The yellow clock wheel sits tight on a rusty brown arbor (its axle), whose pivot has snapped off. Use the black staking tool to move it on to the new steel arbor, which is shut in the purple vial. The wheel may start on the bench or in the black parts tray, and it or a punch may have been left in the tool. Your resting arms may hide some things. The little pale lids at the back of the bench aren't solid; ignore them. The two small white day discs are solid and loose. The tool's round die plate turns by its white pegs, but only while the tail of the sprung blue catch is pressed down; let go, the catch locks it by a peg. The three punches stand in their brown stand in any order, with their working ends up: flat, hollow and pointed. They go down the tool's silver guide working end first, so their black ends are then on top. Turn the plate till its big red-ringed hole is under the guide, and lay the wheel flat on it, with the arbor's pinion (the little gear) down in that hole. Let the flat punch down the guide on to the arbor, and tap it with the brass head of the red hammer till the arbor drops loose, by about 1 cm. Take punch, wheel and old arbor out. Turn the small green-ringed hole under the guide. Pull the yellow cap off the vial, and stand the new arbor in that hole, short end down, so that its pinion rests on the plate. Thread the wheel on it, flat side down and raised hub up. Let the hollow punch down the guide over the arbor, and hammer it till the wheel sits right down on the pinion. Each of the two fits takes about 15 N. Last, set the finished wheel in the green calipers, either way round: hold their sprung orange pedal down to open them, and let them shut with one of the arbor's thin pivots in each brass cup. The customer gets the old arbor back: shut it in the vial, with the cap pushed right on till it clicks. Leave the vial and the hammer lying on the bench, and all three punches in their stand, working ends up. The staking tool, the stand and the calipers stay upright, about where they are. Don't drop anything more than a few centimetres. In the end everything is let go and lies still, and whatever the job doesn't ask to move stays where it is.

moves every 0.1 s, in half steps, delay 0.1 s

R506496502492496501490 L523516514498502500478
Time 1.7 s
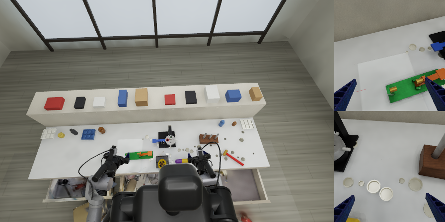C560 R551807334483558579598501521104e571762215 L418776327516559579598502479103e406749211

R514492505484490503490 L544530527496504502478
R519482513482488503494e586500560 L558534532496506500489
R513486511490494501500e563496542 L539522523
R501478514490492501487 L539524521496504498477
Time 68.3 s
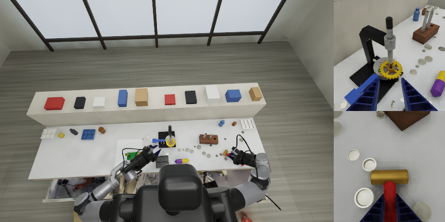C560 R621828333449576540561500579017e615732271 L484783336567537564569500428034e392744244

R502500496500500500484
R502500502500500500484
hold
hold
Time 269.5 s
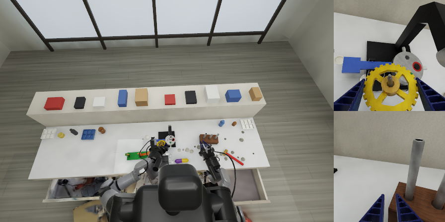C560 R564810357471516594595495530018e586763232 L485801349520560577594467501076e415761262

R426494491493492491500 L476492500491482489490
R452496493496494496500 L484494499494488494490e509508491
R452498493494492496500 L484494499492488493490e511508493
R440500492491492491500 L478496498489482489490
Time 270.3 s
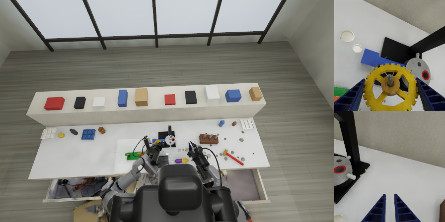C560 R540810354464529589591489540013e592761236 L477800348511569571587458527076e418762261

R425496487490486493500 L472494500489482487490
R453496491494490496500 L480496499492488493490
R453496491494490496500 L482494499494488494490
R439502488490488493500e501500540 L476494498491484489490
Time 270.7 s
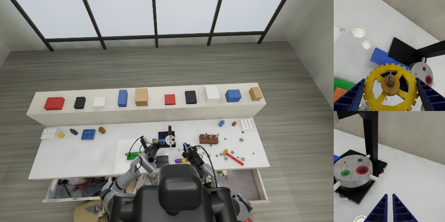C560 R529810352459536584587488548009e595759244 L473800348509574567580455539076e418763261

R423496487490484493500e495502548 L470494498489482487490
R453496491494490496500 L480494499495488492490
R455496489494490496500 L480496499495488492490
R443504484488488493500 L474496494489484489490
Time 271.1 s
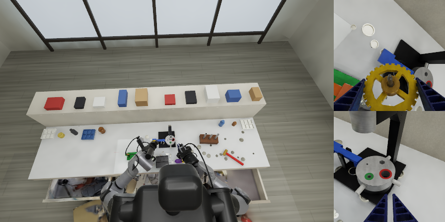C560 R517810349454543578582487555009e595760252 L468799347507577563572452550076e418763260

R427498485488484493500 L468494496489482489490
R453496491494490496500 L482494501495490492490
R453496489494490498500 L480496499493490491490
R439502484490486493500 L470498494489484489490
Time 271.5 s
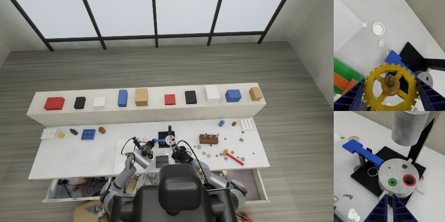C560 R505810346450550571577488563009e593759261 L464799346507581558564451560076e417762260

R427498483490482493500 L464496496489480487490
R455500489494490498500 L478498498495488492490
R459500489494490496490 L478498496493490491490
R443504482488484493490 L472500492489486487490
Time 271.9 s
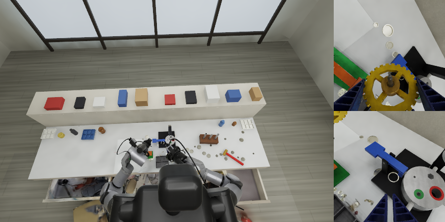C560 R494810343446556562570489571005e588759270 L459798345508585553553451569076e417762260

R427496483490482495500 L462498495489482487490
R459500491494490496500e470502522 L474500496492488493490
R457502487492488495500e468502522 L474500496493488491490
R445504484488486495500 L470500492489486487490e472486496
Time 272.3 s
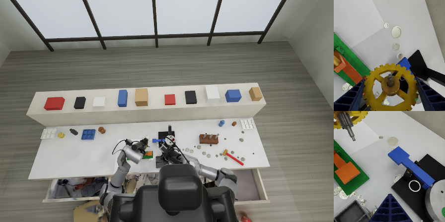C560 R482810340442562552562492578000e581759278 L455798344511587547543453577076e416762260

R431496481490482495500 L463500491489484485490e466482494
R459500489494488498500 L472498498494490494490
R459500489494488498500 L474502494493490491490
R443502480490484495500 L471502490491488485490
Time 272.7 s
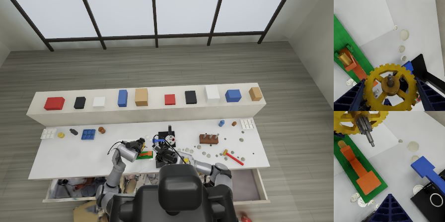C560 R471810336438567542553496585000e574757285 L450798342515589542531455584076e411759259

R429496477488482495500 L461502489489484485490
R461502489492488495500 L474502494493490491490e470482494
R490502499 L469504490491486487490e465478490
L459508481483482479490
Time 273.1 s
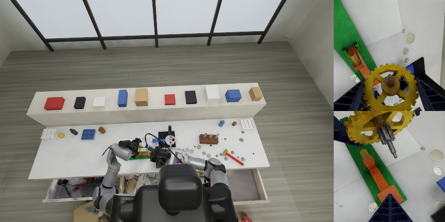C560 R461810333437571531544500590000e566755291 L445798340521590538519458589076e408758257

L447512478482480473490
L450514476484480473490
L454520473486482475490
L462520475488488477490e480488473
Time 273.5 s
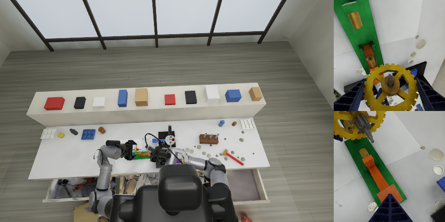C560 R461810333437571531544500590000e566754291 L437801335535589530501468595076e405756253

L467518480489490481490e479486479
L477522488495494492490
L490522495
L496520498
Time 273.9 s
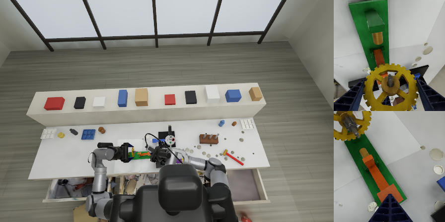C560 R461810333437571531544500590000e566754291 L432805332543586527492474596076e402755249

L498516498
L498514498
L498512498500498498490
Re503492508 L498512498
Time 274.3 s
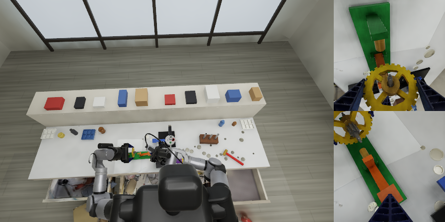C560 R461810333437571531544500590000e566754291 L432808332543586527492474596076e403756249

Re503492508 L498510498
L498510500
L498508498
L498504498
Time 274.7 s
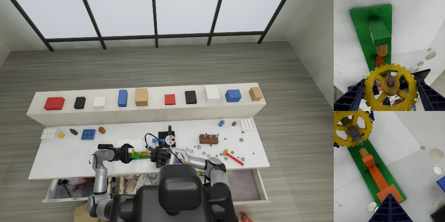C560 R461810333437571531544500590000e566754292 L432809331544586527491474596076e404756248

hold
hold
hold
hold
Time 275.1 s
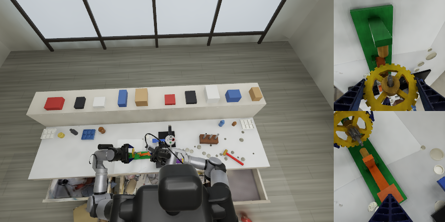C560 R461810333437571531544500590000e566754292 L432810331544586527491474596076e404756248

hold
R500520500 L498506500
R500538500 L498510500
R502536498 L500510498
R506528498 L502508498
R506526498 L500510498
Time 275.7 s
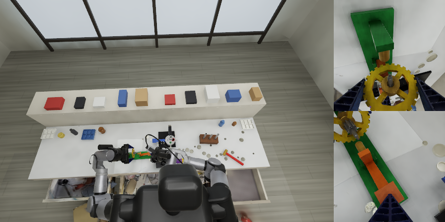C560 R461816333436571531544500590000e566755291 L432811331544586527491474596076e404757248

R510528497 L500510498
R508522497 L500506498
R506520496 L502504500
R506522496 L500504500
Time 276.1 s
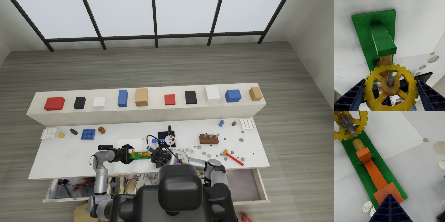C560 R462819334436570531544500590000e566755290 L432813331544586527491474596076e404757248

R506522496 L500504500
R504520496 L502504500
R504518496 L502504500
R504516496
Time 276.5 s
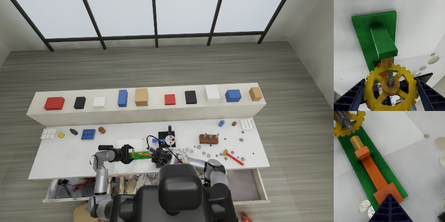C560 R462821334436570531544500590000e566756290 L432814331544586527491474596076e405757248

R504516494 L500504498
R502514494
R502512496
R502510496
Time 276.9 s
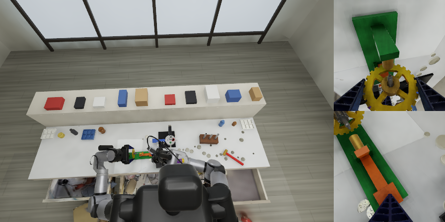C560 R462823334436570532544500590000e565756289 L432814331544586527491474596076e405757248

R502506494
R502506494
R502506494
R502506496
R502506496
R502504496
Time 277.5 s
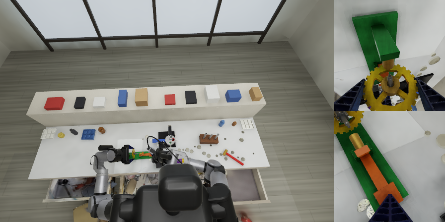C560 R463823333436570531544500590000e565756289 L432814331544586527491474596076e405757248

R502502498
R500502498
hold
L500504500
L500508500
L500510500
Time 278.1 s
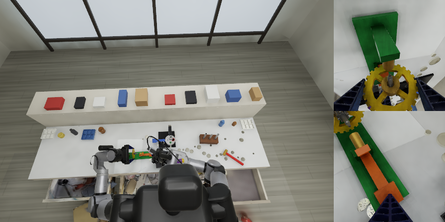C560 R463824333436571531544500590000e565757289 L432815331544586527491474596076e405757248

L500510500
L500510500
L500508500
L500504500
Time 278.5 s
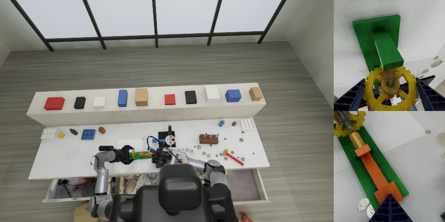C560 R463824333436571531544500590000e565757289 L432817331544586527491474596076e405758248

hold
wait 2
L496500502
L492500501
L490498501
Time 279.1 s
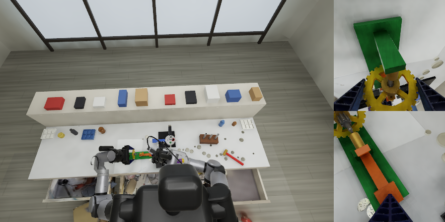C560 R463824333436571531544500590000e565757289 L431818331544586527491474596076e405758248

L488496503
L492496503
L492496503
R500490500 L492496503
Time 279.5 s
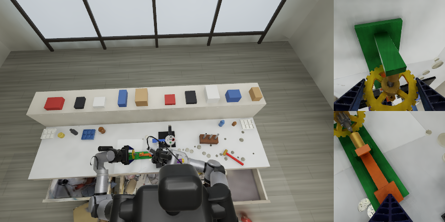C560 R463824333436571531544500590000e565756289 L431818330544586527491474596076e405757248

R500478500 L494498504
R496470504 L494498504
R496470504 L496498502
R498480506 L496498502
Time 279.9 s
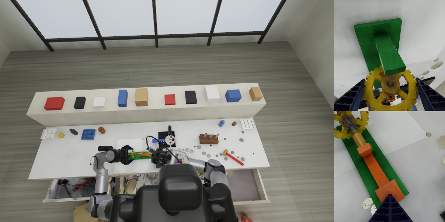C560 R462820332437571531544500590000e566756290 L430817331544586527491474596076e405757248

R496484506
R496480506
R496482506
R496482506
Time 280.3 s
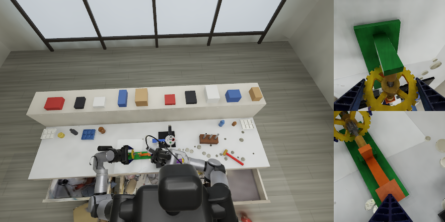C560 R462818332437571531544500590000e566755290 L430817331544586527491474596076e405757248

R496482506
R498482506
R497482508
R495478510
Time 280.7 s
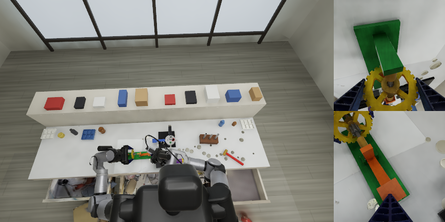C560 R462816331437572530544500590000e566755291 L430817331544586527491474596076e405757248

R495480510e503488514
R495484510e503488512
R495488510
R495488508
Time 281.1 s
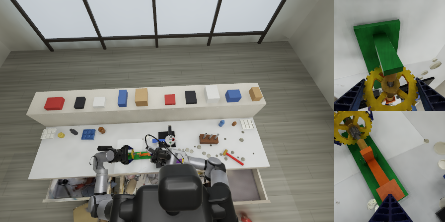C560 R462815332438572530544500590000e566754292 L430817331544586527491474596076e405757248

R495488508
R496490506
R498494506
R500496504
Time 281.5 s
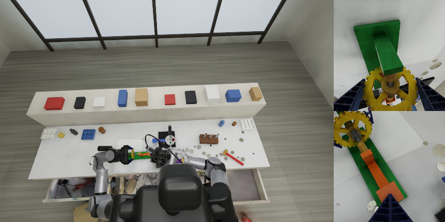C560 R461814332437571531544500590000e566754292 L430817331544586527491474596076e405757248

hold
hold
hold
L500500500500500500519
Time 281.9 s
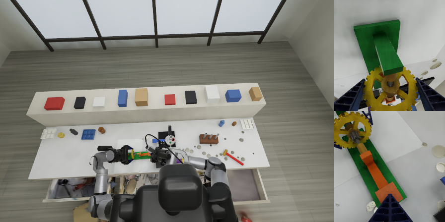C560 R461814333437571531544500590000e566753293 L430817331544586527491474596076e405757248

L500500500500500500519
L502500498498500500515
hold
hold
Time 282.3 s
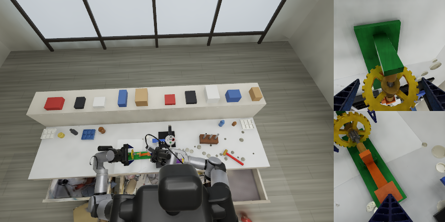C560 R461814333437571531544500590000e566753293 L430817331543586527491474596093e405757248

hold
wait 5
R517480491 L483468491
R533462482 L465436480
R540456477 L455422479
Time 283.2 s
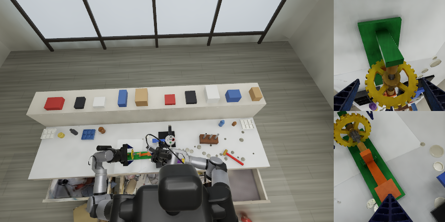C560 R464811332437571531544500590000e569753293 L428813329544586526491475596094e403756247

R540456475 L459424477
R523474486 L475456486
R505492492 L490490495
R500502496
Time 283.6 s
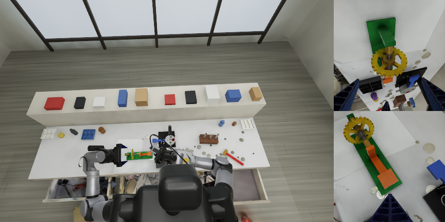C560 R470804329437571531544500590000e576751292 L422801326543586527491474596094e398751245

R500504498
R500504498
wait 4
R500500498500500500540
R500500500500500500540
R500500500502500500528
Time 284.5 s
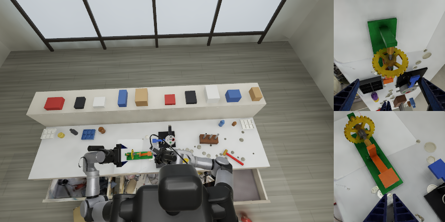C560 R470804328437571531544500590020e576751292 L421801326543586527491475596094e398751244

R500500500502500500509
hold
hold
hold
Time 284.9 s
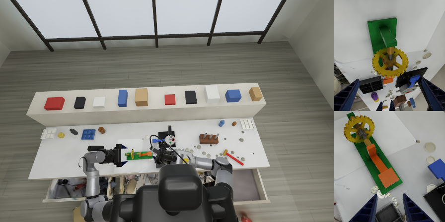C560 R470804328437571532544499590038e576751292 L422801326543586527491475596094e398751244

hold
hold
hold
hold
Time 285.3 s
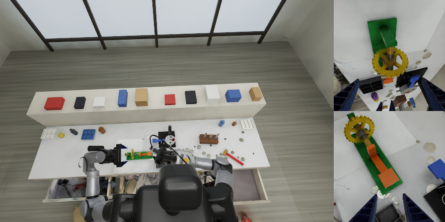C560 R470804328437571532544499590038e576751292 L422801326543586527491475596094e398751244

hold
hold
hold
hold
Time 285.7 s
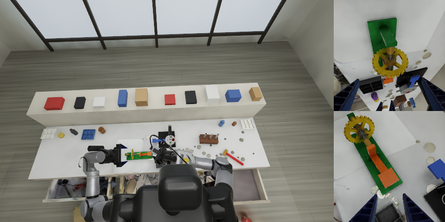C560 R470804328437571532544499590038e576751292 L422801326543586527491475596094e398751244

hold
hold
hold
hold
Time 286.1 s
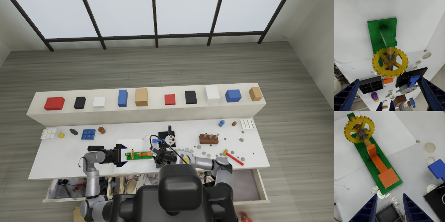C560 R470804328437571532544499590038e576751292 L422801326543586527491475596094e398751244

done
